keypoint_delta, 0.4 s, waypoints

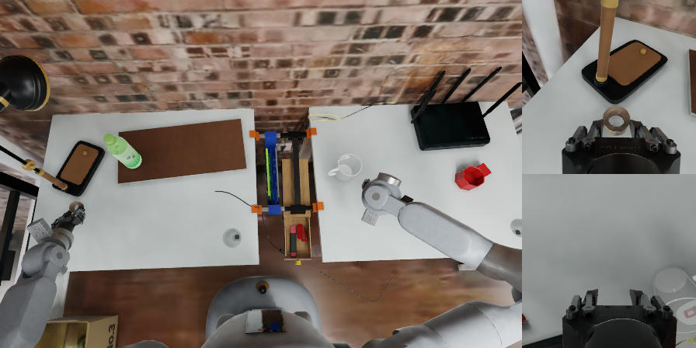R 396 1058 296, 28 89 34, -89 11 45, 50. L -649 1104 232, -23 73 65, 91 -7 41, 40. Camera 1148, 0 95 31, 100 0 0

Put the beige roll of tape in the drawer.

R500500500504500498496501502 L658494563560477501630474554
